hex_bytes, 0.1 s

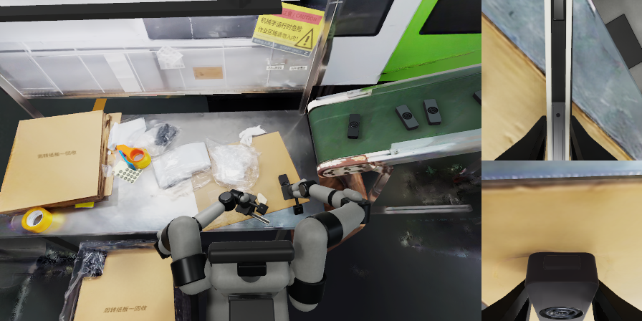R 223 1268 571, -10 92 38, -97 -1 -24, 43. L 35 1269 464, 29 94 -17, -49 -1 -87, 17. Camera 1290, -1 86 51, 100 1 0

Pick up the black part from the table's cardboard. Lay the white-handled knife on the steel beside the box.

8038007F2800800800FFF80B8007F77FE80780AFFF
